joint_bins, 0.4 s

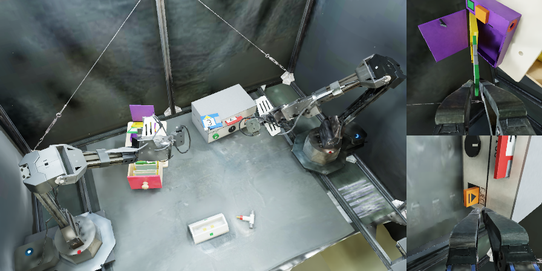R joints -23 -22 61 -57 39 9, 207 -283 94, 63 14 -76, 75 14 65, 0. L joints 8 2 25 60 79 -7, 231 179 199, 84 15 -52, -55 22 -81, 5. Camera -480 242 1075, 56 -24 -80, -39 -92 0

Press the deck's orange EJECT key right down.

128 128 128 128 128 128 0 130 130 127 129 126 127 0
